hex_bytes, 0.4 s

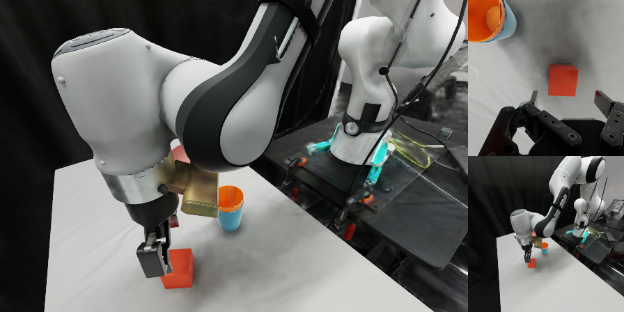R -129 358 222, 0 100 1, 10 1 -100, 87. Camera 459, -2 57 82, 100 3 0

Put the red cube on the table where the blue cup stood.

7BD81F9BF7D07C6887002
